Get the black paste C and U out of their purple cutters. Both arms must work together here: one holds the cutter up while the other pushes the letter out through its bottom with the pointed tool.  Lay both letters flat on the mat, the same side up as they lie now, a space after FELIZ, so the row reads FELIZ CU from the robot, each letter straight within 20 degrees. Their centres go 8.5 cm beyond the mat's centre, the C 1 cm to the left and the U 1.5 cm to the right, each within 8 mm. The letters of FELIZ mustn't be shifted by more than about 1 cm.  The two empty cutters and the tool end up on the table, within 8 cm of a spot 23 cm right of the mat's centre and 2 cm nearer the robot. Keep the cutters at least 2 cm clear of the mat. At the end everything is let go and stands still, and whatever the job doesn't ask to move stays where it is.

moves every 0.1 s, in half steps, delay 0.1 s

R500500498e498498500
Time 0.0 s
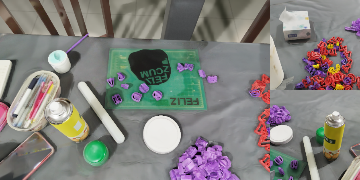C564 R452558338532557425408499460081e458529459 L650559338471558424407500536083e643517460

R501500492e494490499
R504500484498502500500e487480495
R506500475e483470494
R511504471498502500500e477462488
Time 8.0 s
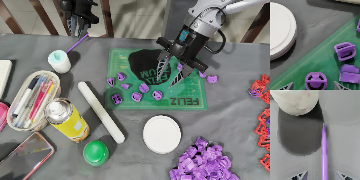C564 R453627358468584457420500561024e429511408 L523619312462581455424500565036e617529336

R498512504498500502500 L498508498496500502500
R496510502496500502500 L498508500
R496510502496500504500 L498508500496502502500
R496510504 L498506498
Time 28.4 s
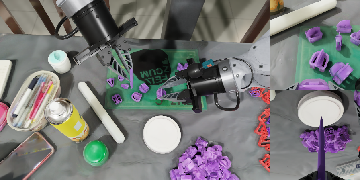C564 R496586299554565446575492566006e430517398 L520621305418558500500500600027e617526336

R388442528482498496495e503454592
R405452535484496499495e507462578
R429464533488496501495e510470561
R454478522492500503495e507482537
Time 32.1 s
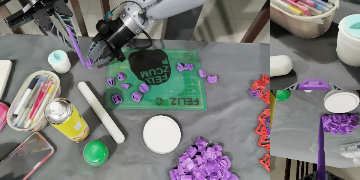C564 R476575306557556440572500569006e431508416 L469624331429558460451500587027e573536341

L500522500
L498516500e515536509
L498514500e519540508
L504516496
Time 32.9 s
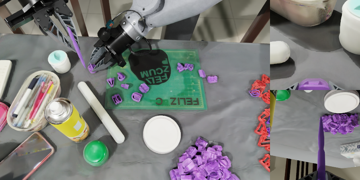C564 R476575306557556440572500569006e431508416 L468630331429558460452501588027e575544343

L502510498
L502510496
L500506498500498500514
L500502498500498500511e511518505
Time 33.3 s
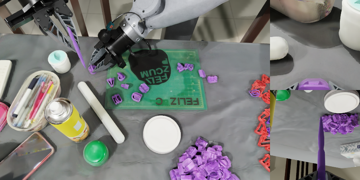C564 R476575306557556440572500569006e431508416 L469632331429558460450500587027e577547344

L500500500500500500508e511516505
L502502496
L502498498
L500492498
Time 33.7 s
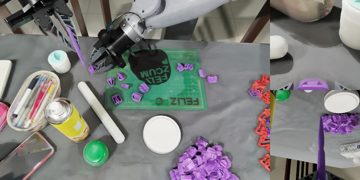C564 R476575306557556440572500569006e431508416 L469632331429558460451500587036e578548344

L500484498
L502476498
L502472498e518500494
L500472498e520504496
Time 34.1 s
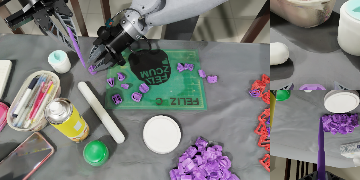C564 R476575306557556440572500569006e431508416 L469628332429558460451501587036e579547343

L500472498
L500472498
L502482496
L502494496
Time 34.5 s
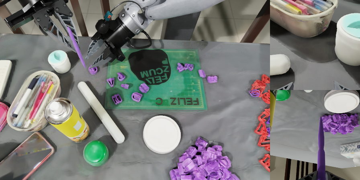C564 R476575306557556440572500569006e431508416 L468623331429558460451500587036e581546342

hold
hold
L517500484502492498500e508496495
L558502452509476491500e527484485
L607500422517458484500e550466473
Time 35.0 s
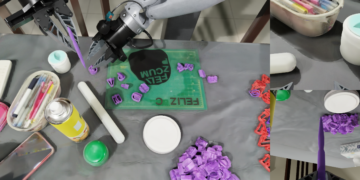C564 R476575306557556440572500569006e431508416 L474624328434561456444498583036e584544340

L642492408520448478500e563452468
L652484424520448478500e568446472
L632478448518458480500e560452478
L586482472511474487500e539468488
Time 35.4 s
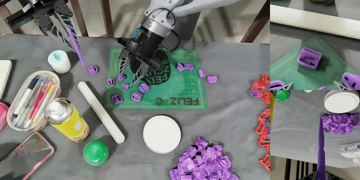C564 R476575306557556440572500569006e431508416 L503623314463578449418499557036e594536336

L533488487504490496500e518486494
L506496499
hold
hold
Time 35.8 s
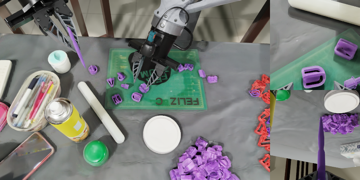C564 R476575306557556440572500569006e431508416 L507622312467579448415500553036e597534335

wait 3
L495504490489500507500
L490508483479500512500
L496516496487500507500
L496514496489500507500
L493510489483500510500
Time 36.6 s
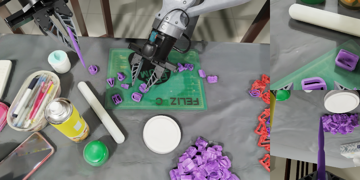C564 R476575306557556440572500569006e431508416 L505622309462569439415500553036e597537336

L495514490485500509500
L495516494489500507500
L495514494490500505500
L496514496492502505500
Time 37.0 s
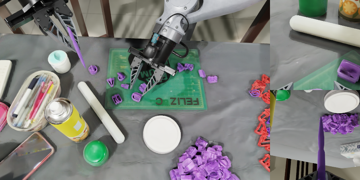C564 R476575306557556440572500569006e431508416 L504624307458561433415500553036e596540337

L496512496492502505500
L500512498
L498512500
L498510500
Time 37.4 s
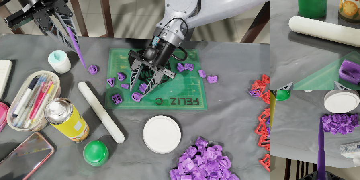C564 R476575306557556440572500569006e431508416 L504626307456558431415500553036e595542338

L498510500
L498510502
L498508500
L498506500
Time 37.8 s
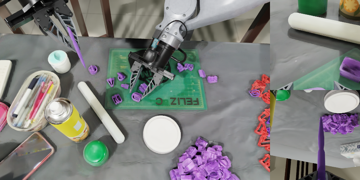C564 R476575306557556440572500569006e431508416 L504628307456558431415500553036e594543338

L500506500
L498508502
L498508502
L498508502
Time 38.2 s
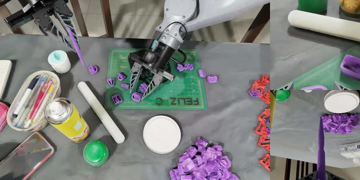C564 R476575306557556440572500569006e431508416 L504629307456558431415500553036e594544339

L498510500
L498510500
L498508500
L498504500
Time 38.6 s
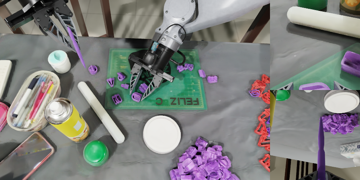C564 R476575306557556440572500569006e431508416 L504631306456558431415500553036e594545339

hold
hold
hold
L500502502500500500463
L500502504500500500463
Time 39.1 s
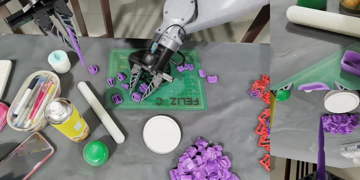C564 R476575306557556440572500569006e431508416 L504631307456558431416500553027e594545339

L500500502500500500474
L500500502500500500474
L500500502500500500474
L500498502
L500488502
L500476500
L504476496500514500490
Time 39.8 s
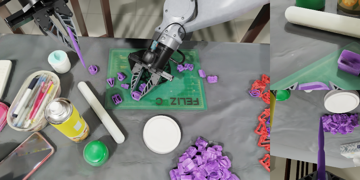C564 R476575306557556440572500569006e431508416 L504629307456558431416500554027e595543338

L507480493500528500490
L519490488498534498490
L519496490498534498490
L519500490500536498490
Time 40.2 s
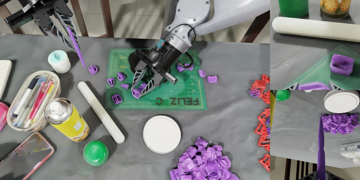C564 R476575306557556440572500569006e431508416 L504627308441558444431499572027e601537336

L517498490500536500490
L521498484498534498490
L521500486498536498490
L519498486498536498490
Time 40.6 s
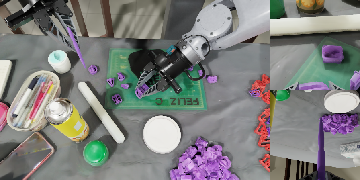C564 R476575306557556440572500569006e431508416 L506627308427558464455499589027e607532335

L521500484498534498490
L517500484498534500490
L517500484498532500490
L513498485498520498490
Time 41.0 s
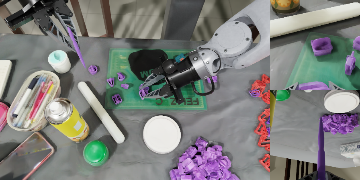C564 R476575306557556440572500569006e431508416 L509627307420558484479499598027e608529334

L509498487498518498490
L506498495498524500490
L509500489498522500490
L509500493498520500490
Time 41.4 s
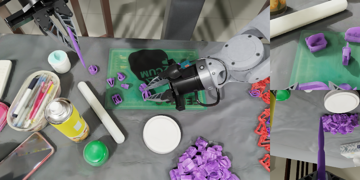C564 R476575306557556440572500569006e431508416 L511627306418558496495499600027e606529334

L508500495498522500490
L508500495500522500490
L505500491498514500490
L503504494498508500490
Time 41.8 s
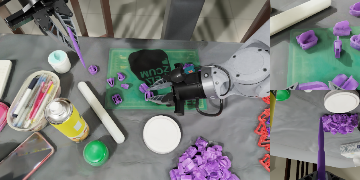C564 R476575306557556440572500569006e431508416 L512626306418557507509500600027e604530334

L502508498500506500490
L502508498500506498490
L502508498500506498490
L502508498500506500490
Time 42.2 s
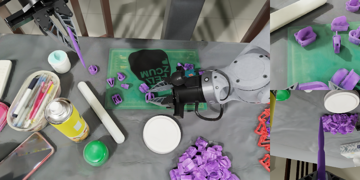C564 R476575306557556440572500569006e431508416 L513628306419558511513499599027e603532334

L502506498
L502504498
hold
hold
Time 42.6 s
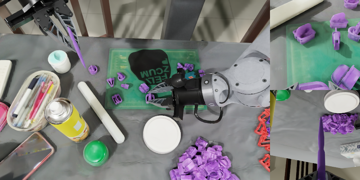C564 R476575306557556440572500569006e430508415 L513629306419558512515500599027e602533335

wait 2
R508510495e497504490
R531538487500498502495e493512469
R562574480e490526441
R595602485504496502495e491542421
R618616495504496500495e496554410
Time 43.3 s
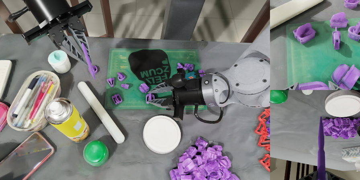C564 R485587302555558439573503568006e430513407 L513629306419558512515500599027e602533335

R631608508504496496495e504562411
R628596520504496496495e511564423
R611574526504498496495e513558441
R574546523503498494495e511540465
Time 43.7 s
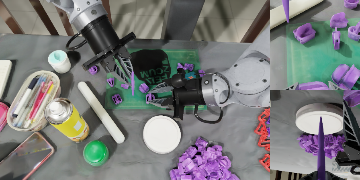C564 R507605303555557440573502568006e430522393 L513629306419558512515500599027e602533335

R535520513e505518486
R508506503
R498504498
hold
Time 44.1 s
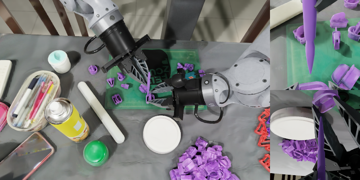C564 R512608305557557441572499569006e431526390 L513629306419558512515500599027e602533335

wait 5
R500504502e500502500
R503512506e502506498
R505516508e502506496
R505510506e502504498
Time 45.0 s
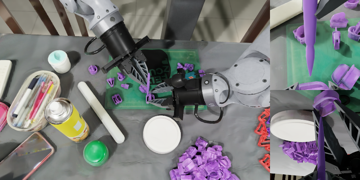C564 R512610305557557441572500569006e432527390 L513629306419558512515500599027e602533335

R502504504
hold
hold
hold
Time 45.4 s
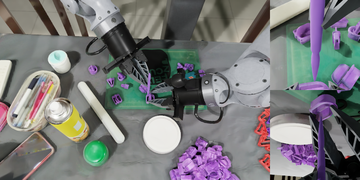C564 R512610306557557441572500569006e432528389 L513629306419558512515500599027e602533335

hold
R500504500
R500510500
R500514500
R500516502
R500516502
R500516502
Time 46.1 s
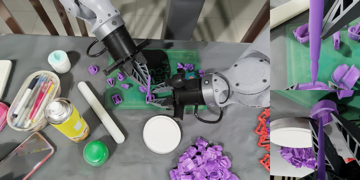C564 R512613306557557441572500569006e432529388 L513629306419558512515500599027e602533335

R500516500
R500514500
R500512502
R500510502
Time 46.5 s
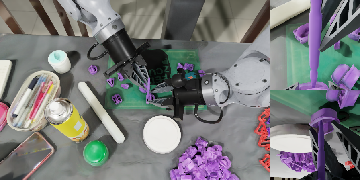C564 R512615306557557441572500569006e433530388 L513629306419558512515500599027e602533335

R500510502
R500510500
R500508502
R498506502
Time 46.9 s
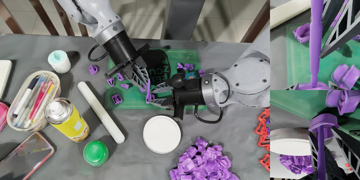C564 R512617306557557441572500569006e433531387 L513629306419558512515500599027e602533335

R498504502
hold
R500490500
R500480500
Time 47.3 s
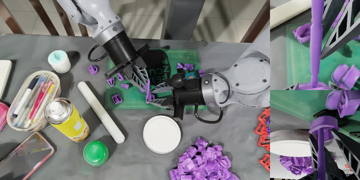C564 R512617306557557441572499569006e433530387 L513629306419558512515500599027e602533335

R500470500
R500468498
R502478498
R502480498
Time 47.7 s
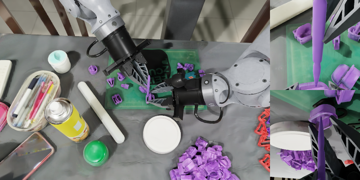C564 R512612306557557441572500569006e432528389 L513629306419558512515500599027e602533335

R502480500
R500478498500500502495
R498476498511500511495 L500490500
R498470498520500518495 L500480500
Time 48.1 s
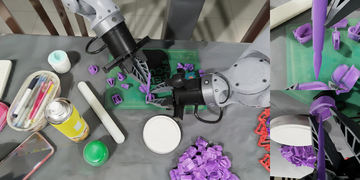C564 R511610307554563444572499569006e432527389 L513628306419558513515499599027e602532335

R501460492520498522495 L500474498
R501460492520498524495 L500472498
R503460492520500522495 L498470498
R505460493522498522495 L498470498
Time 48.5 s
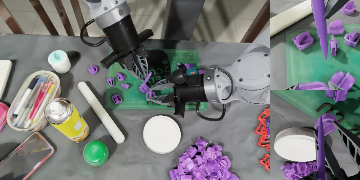C564 R510605307541580457573499568006e432525387 L513624306420558513516499599027e603529334

R507472493511498513495 L500480496
R509480487 L500490498
R502496498
hold
